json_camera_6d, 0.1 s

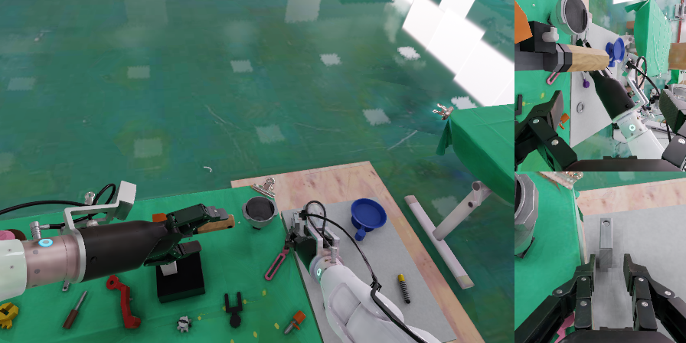R 113 159 857, -10 -14 98, 99 -1 10, 30. L -80 108 587, 67 -1 74, 55 -67 -50, 96. Camera 763, 7 -65 -75
{"right": {"position": [0.113, 0.159, 0.857], "rotation": [0.009, -0.990, -0.140, 0.995, -0.005, 0.104], "gripper": 0.030}, "left": {"position": [-0.080, 0.108, 0.587], "rotation": [-0.497, -0.744, 0.446, 0.548, -0.668, -0.504], "gripper": 0.096}}

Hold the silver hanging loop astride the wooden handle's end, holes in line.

{"right": {"position": [0.108, 0.157, 0.865], "rotation": [0.008, -0.990, -0.143, 0.994, -0.008, 0.110], "gripper": 0.025}, "left": {"position": [-0.080, 0.108, 0.587], "rotation": [-0.497, -0.745, 0.446, 0.549, -0.667, -0.504], "gripper": 0.096}}
